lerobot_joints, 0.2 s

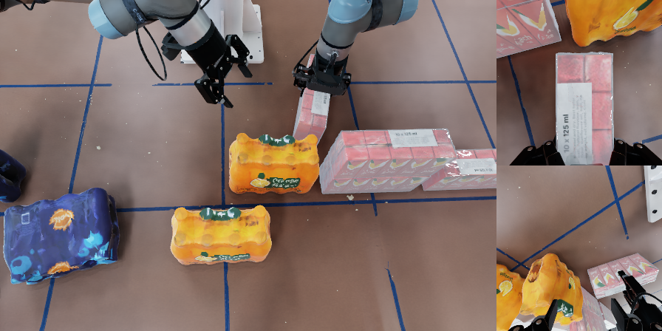R joints 25 -54 103 -65 104 -155, 389 34 199, 18 51 -84, -83 53 14, 87. L joints -24 -102 -114 -97 -107 302, 307 256 67, 0 0 -100, -27 -96 0, 73. Camera 852 -4 791, -42 7 -90, 6 100 5
{"right_j1.pos": 25.4, "right_j2.pos": -53.6, "right_j3.pos": 103.5, "right_j4.pos": -65.1, "right_j5.pos": 104.2, "right_j6.pos": -154.6, "right_grip.pos": 99, "left_j1.pos": -24.0, "left_j2.pos": -102.3, "left_j3.pos": -114.5, "left_j4.pos": -96.9, "left_j5.pos": -106.5, "left_j6.pos": 301.8, "left_grip.pos": 84}

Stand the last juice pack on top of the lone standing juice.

{"right_j1.pos": 25.4, "right_j2.pos": -53.6, "right_j3.pos": 103.5, "right_j4.pos": -65.1, "right_j5.pos": 104.2, "right_j6.pos": -154.6, "right_grip.pos": 100, "left_j1.pos": -24.5, "left_j2.pos": -102.3, "left_j3.pos": -116.2, "left_j4.pos": -95.2, "left_j5.pos": -106.8, "left_j6.pos": 302.1, "left_grip.pos": 64}
